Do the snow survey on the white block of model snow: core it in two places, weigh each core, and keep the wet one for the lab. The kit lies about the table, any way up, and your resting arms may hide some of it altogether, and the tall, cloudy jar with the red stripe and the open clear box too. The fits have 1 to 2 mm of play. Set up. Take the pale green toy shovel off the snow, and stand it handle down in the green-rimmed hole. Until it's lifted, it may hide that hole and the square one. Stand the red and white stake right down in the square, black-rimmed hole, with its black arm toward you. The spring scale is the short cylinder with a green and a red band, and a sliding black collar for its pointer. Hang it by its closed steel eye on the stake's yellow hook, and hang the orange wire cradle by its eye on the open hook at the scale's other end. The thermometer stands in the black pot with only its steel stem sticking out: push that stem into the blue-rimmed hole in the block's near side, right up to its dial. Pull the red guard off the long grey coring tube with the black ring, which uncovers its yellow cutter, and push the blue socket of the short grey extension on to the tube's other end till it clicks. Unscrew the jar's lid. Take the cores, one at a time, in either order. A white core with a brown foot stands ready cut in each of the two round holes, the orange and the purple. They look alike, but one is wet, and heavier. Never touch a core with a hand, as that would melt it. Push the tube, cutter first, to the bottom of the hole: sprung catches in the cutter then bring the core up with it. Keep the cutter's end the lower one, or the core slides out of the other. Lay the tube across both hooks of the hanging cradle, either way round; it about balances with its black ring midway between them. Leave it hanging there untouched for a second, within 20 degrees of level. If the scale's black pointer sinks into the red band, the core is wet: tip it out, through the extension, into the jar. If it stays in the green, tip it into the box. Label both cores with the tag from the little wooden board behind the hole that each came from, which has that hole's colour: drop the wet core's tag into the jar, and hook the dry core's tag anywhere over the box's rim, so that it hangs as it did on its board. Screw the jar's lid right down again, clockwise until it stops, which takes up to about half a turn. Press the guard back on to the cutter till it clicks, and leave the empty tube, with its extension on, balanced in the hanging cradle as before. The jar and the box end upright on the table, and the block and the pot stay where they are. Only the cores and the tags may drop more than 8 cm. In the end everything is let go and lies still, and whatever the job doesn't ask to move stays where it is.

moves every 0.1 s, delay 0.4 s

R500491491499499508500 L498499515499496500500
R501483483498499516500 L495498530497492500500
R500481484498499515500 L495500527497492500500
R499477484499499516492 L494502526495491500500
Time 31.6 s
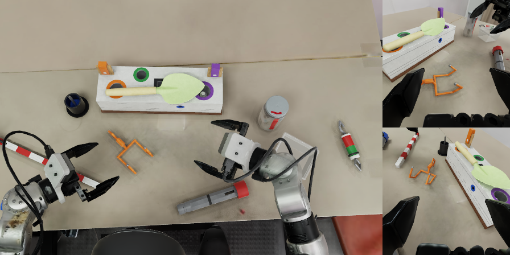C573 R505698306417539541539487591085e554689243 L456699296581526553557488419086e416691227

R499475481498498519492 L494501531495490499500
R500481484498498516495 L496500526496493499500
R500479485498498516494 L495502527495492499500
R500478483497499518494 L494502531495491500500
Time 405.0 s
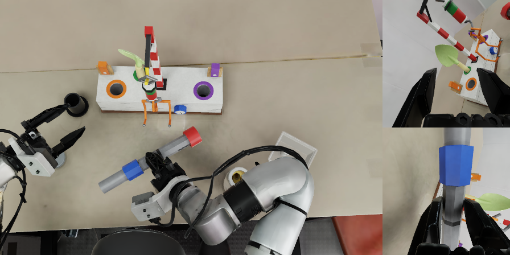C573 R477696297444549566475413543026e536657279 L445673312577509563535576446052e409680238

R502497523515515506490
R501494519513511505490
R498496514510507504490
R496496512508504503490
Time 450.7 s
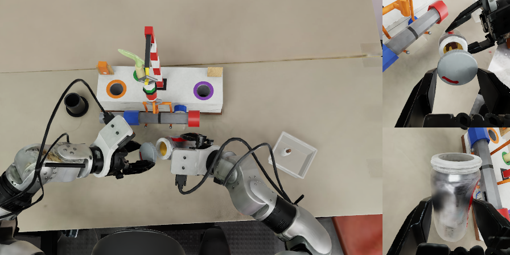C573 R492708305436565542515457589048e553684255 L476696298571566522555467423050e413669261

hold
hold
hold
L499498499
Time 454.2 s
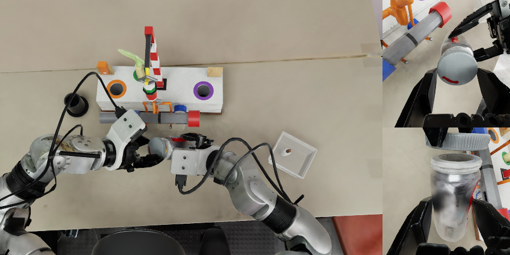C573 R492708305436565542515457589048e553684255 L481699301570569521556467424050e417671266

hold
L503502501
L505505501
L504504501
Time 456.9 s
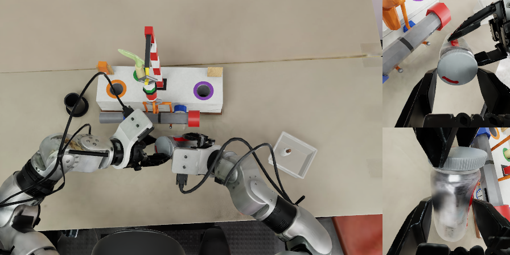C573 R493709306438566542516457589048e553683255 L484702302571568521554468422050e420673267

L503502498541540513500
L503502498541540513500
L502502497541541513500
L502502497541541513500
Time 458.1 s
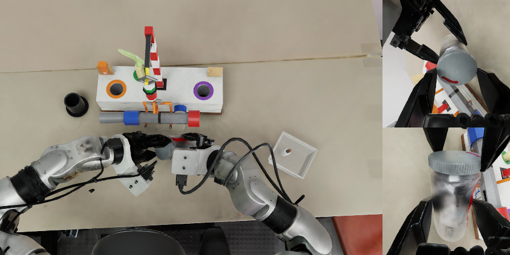C573 R492708305437565542515456589048e553683255 L485701304571567522438574475050e415667265

L498506497539539514500
L498506497540539515500
L498506497541539516500
L498505497527526512500
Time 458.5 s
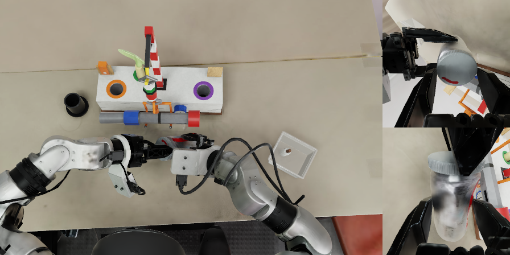C573 R492708305437565542515457589048e553683255 L485700303571567522431560540050e417666267

L498503498513513506500
L499502498503504502500
hold
hold
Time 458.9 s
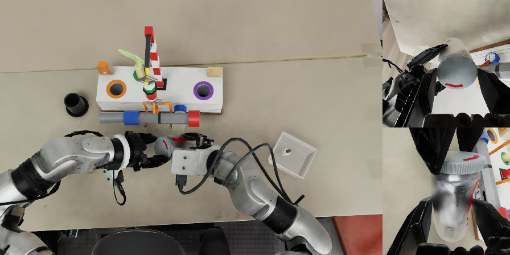C573 R492708306436564543515456589048e553683255 L485701303570568522457517588050e417666267

hold
L500501499500501501530
L500501499500501501530
R501501502 L500500500500500500520
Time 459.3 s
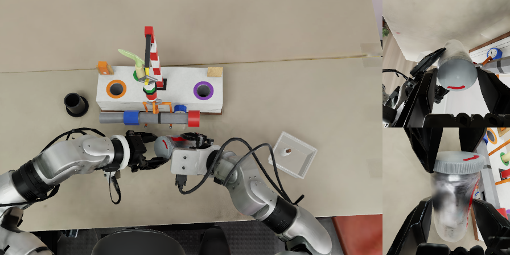C573 R492708306436564543515456589048e553683255 L485702302570568521459514590050e417665267

R502501502
R502502502
R502501501
R502501501
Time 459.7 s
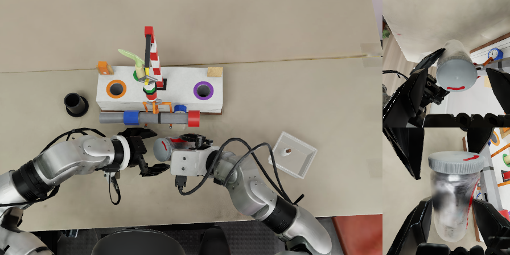C573 R491708305436565541514457589048e553684255 L485702302570568521460514590077e417665267

R502501501
R502501501
R502501501
R502501501
R502501501
R502501501
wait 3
R506501497499503504490 L492493498
R512500494499505508490 L484485496
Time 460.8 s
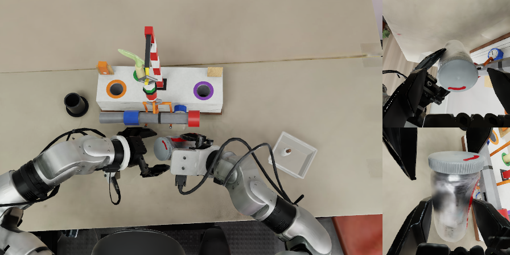C573 R492708305436565542514457589048e553684254 L485702302570568521460514590079e416665267

R515497492499506512490 L480479492
R513492493501505513490 L481477490
R513491493502505513490 L489485492485488495500
R513492493502505513490 L497493495471474491500
R514492492502505514490 L503498495460465487500
R514492492501505514490 L502498496458463486500
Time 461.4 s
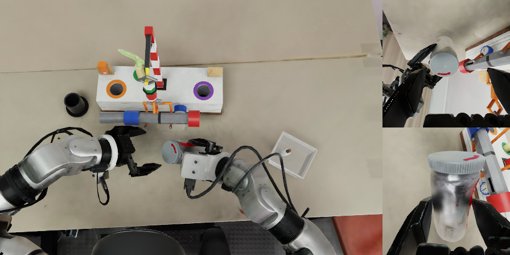C573 R496710303434561544524461589048e555685247 L479697302569569522458513590079e413662264

R516493492501506515490 L502498495457463485500
R516492492501506515490 L502498497457462485500
R517493491501507516490 L502499498456461486500
R518493490500507516490 L502500498456460486500
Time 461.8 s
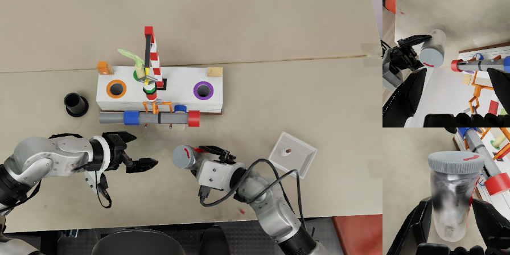C573 R502709299429550549536466587048e557686237 L476695301569569523437541566079e412660262

R520493488500507519490 L502500498456460486500
R523493487500508520490 L502500496457461486500
R525493485500509521490 L502500497457461486500
R526493485500509521490 L501501497457461487500
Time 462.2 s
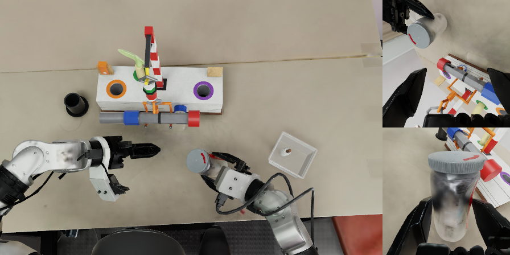C573 R508708296426539555548473583048e557686226 L476694301570568522429570505079e411660260

R526496485500509521490 L501502497456461487500
R526500485500510521490 L500502497457461487500
R517508489499506514490 L500501499458460487500
R509514494500503507490 L501501498458461487500
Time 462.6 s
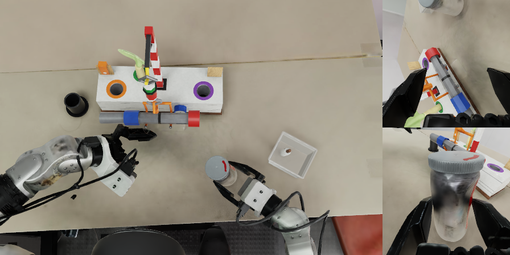C573 R516707291425523563561487578048e554687217 L476694301570568522454567441079e410659258

R502516497 L501501497466470490500e504506506
R499516496 L500501497475479492500e502507504
R498512495 L492498502488490492500
R498507495 L485496505496496490500
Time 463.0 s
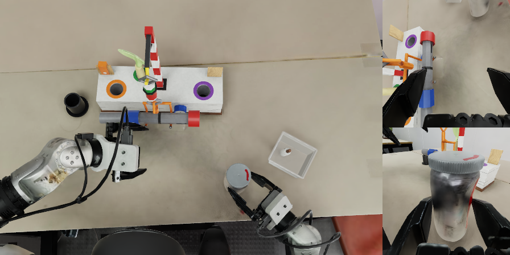C573 R524708288429508570570499571048e549689213 L476694301571567522507525403079e410659259

R497504495 L481495505502502488500
R497502496 L482493507506505488500
R497502496 L485493507507506490500
R498502496 L487493506507505492500
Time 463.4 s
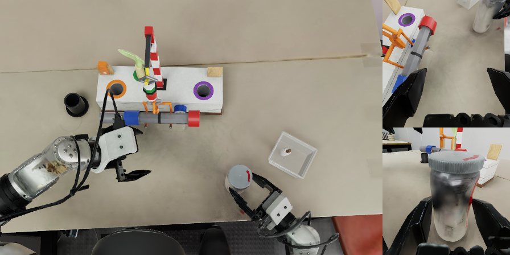C573 R524712288429507570571500571048e548691214 L475695299572566519524501403079e410660259

R497502496 L489494505506504494500
R497502496 L490495504505503495500
R498502496 L491496504504503495500
R497502496 L491497503504503495500
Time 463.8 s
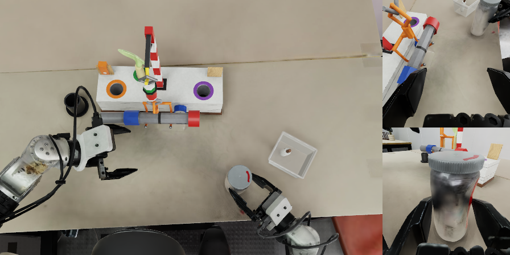C573 R524712288429507570571499571048e548691214 L468695300582555517520501402079e408661253

R498502496 L491497504504503495500
R498502496 L493497503504503495500
R498502496 L496497502503501497500
R498502496 L498498501
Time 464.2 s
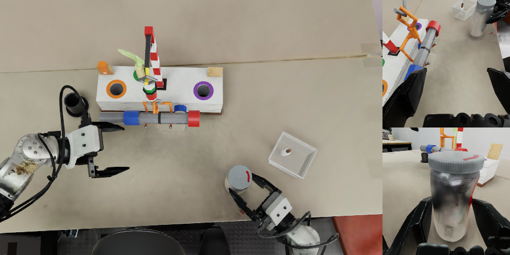C573 R524712288429507570570499571048e548691214 L465694301585550516517504401079e407662252

R498502496 L499498501
R498502497 L500498501
R499501498
hold
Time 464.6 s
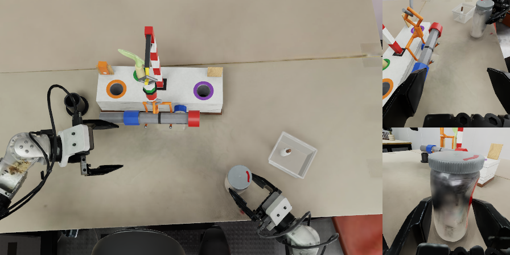C573 R524712287429507570570500571048e548691214 L463694302587546516515506401079e407663251

hold
hold
hold
hold
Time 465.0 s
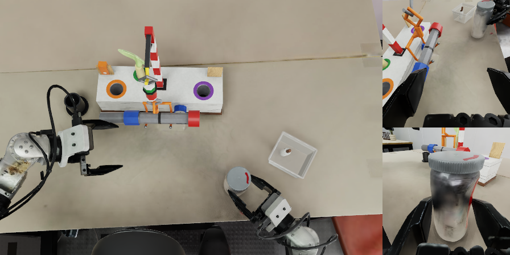C573 R524712287429507570570500572048e548691214 L463694302587546516515506401079e407663251

hold
hold
R500500501500500501524
R500500501500500500524
R500500500500500500520
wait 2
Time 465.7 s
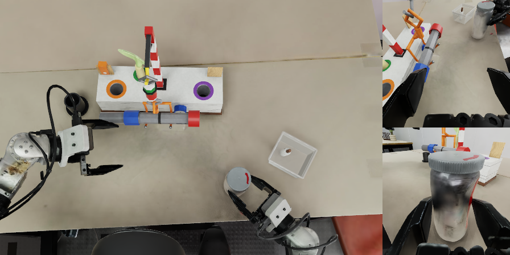C573 R524712287429507570570501571049e548691214 L463694302587546516515507401079e407663251

hold
hold
hold
hold
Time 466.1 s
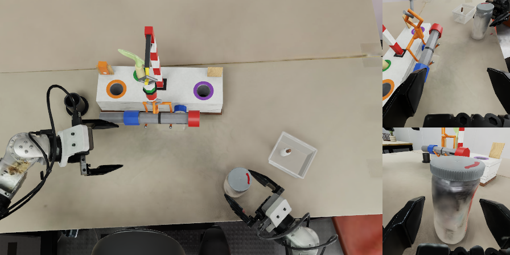C573 R524712287429507570570501571070e548690213 L463694302587546516515507401079e407663251

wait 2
R510499490
R521498479
R531495474
R533494474
R531487484498508500496
R528480493494514499500
R521475503492518499492
R517474511493519499494
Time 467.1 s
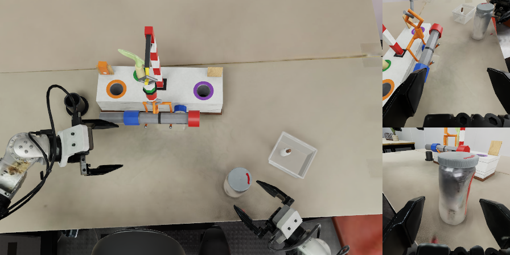C573 R530712279428508569569502572070e549687210 L463694302587546517515507401079e407663251

R516476513492520499491
R517479513491521499493
R518482513491522499490
R518484513491522499493
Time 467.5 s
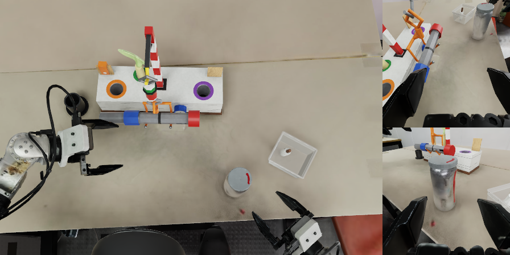C573 R539707276439515578579506561063e550679203 L463694302587546517515507401079e407663251

R518489512490522498491
R518492511490522498494
R519496510490522498491
R519499509490522498493
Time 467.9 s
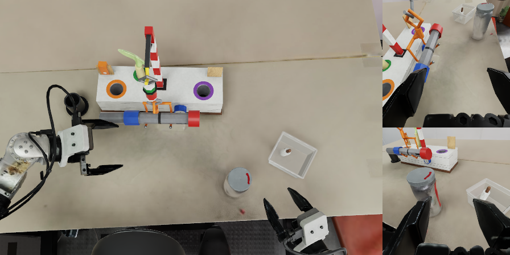C573 R544701280460526588592511538051e552669199 L463694302587546517515507401079e407663251

R519503508489522498491
R519506507489522499494
R519510507489522499495
R519513507489521499500
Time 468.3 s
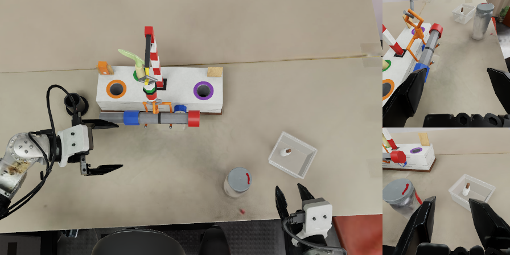C573 R549699283484538591599512512040e553663199 L463694302587546517515507401079e407663251

R518516505489520498500
R518519504489520499500
R514514501492514499500
R512514499493512499500
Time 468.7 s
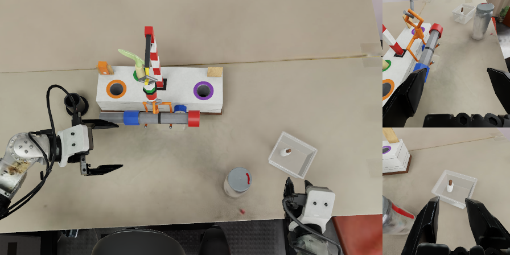C573 R555701287510550586598510483032e558663204 L463694302587546517515507401079e407663251

R512513500494511499500
R511512502495510499500e506504515
R511511501495509499500
R510509501496508498500
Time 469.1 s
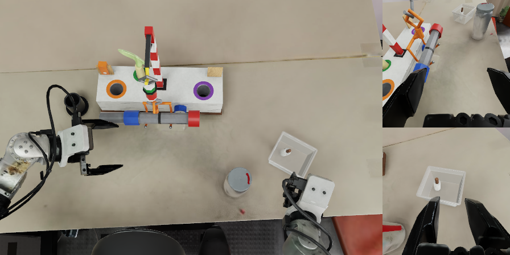C573 R558705289524557579594507467032e561666210 L463694302587546517515507401079e407663251

R509508502497508499500
R509508502497507498500
R509507501497507499500
R508505501498505499500
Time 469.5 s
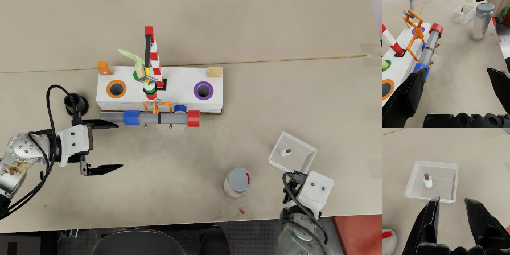C573 R561709289531562572590504458032e562667214 L463694302587546517515507401079e407663251

R507502501499504499500
R506500501
R505498501
R504498501
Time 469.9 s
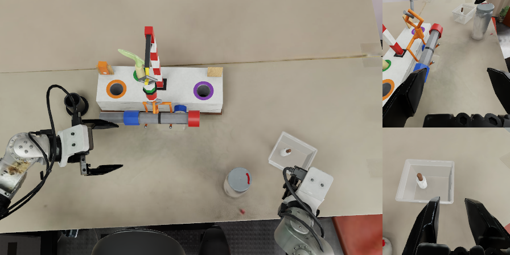C573 R562712290537565567587502451032e563670217 L463694302587546517515507401079e407663251

R504497502
R504497502
R504497502
R504497502
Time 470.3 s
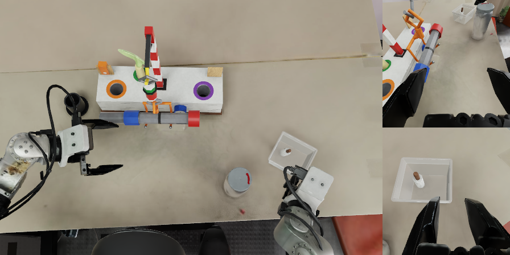C573 R562713289537565566586501450032e563670218 L463694302587546517515507401079e407663251

R504497502
R504497502
R504497502
R504497502
R503498502
R502499501
hold
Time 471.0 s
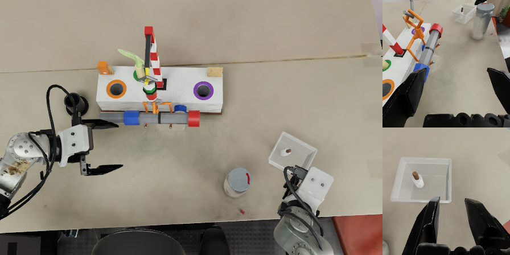C573 R563713289538565566586501449032e563670218 L463694302587546517515507401079e407663251

hold
R503504508
R506509515
R507513516
R507515512498501499500
R507513509
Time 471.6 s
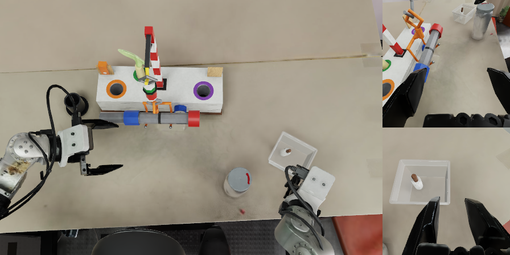C573 R563712290539565566586501449032e563670218 L463694302587546517515507401079e407663251

R506511508
R506510507
R505509508
R504506505
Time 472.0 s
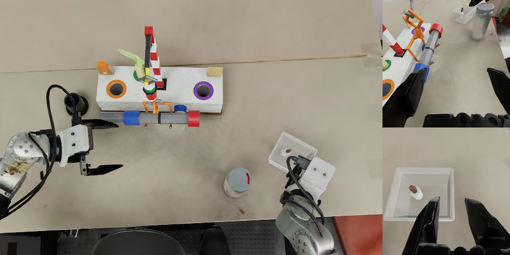C573 R565716296539564566585502448032e563674223 L463694302587546517515507401079e407663251

R502503502
R501500501500499499468
R500499501501499500469
R501499501501500500482
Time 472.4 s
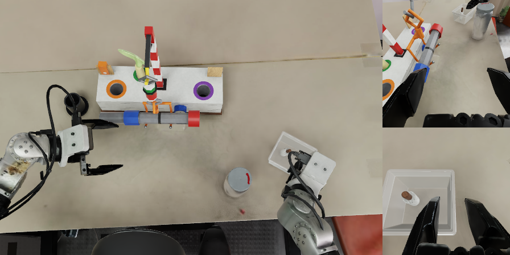C573 R567719298539565565585501447032e563676225 L463694302587546517515507401079e407663251

hold
hold
hold
R501491501
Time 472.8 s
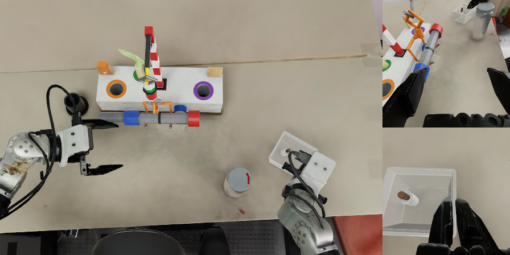C573 R567720298539565566585502448005e562676226 L463694302587546517515507401079e407663251

R501484501
R499479501
R498477502
R498483502
R498490502
